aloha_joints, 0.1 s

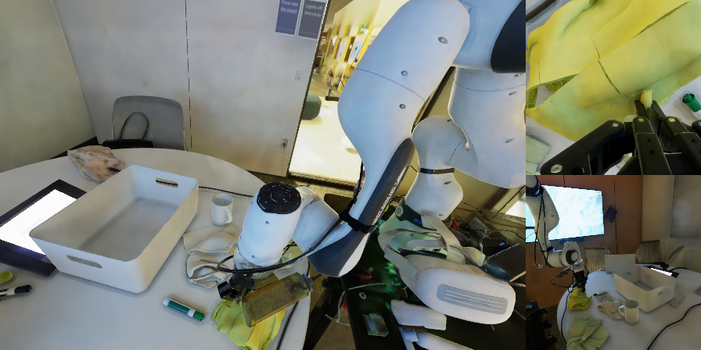R joints 33 35 -4 -128 -15 167 96, 475 267 98, 11 -4 -99, 78 62 6, 9. Camera 450 553 637, 6 -85 -53, -98 -15 14
[0.582, 0.604, -0.065, -2.237, -0.258, 2.914, 1.679, 0.10]

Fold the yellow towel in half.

[0.664, 0.751, -0.161, -2.134, -0.291, 3.006, 1.730, 0.00]
